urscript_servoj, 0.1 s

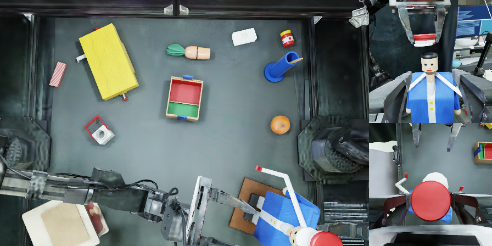R joints 56 -24 2 -26 95 56, -166 -247 364, 5 50 -86, 99 -11 -1, 53. L joints -14 17 12 -1 -44 1, -148 -131 316, -23 -94 25, -97 24 0, 59. Camera -7 3 835, 11 -4 -99, -1 -100 4
servoj([0.9793, -0.4202, 0.0341, -0.4621, 1.6650, 0.9839]) # right
rq_move(45) # right
servoj([-0.2366, 0.2921, 0.2141, -0.0112, -0.7756, 0.0156]) # left
rq_move(22) # left

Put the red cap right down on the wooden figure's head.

servoj([0.9854, -0.3953, 0.0255, -0.4584, 1.6623, 0.9805]) # right
rq_move(88) # right
servoj([-0.2352, 0.3017, 0.2072, -0.0196, -0.7748, 0.0145]) # left
rq_move(19) # left
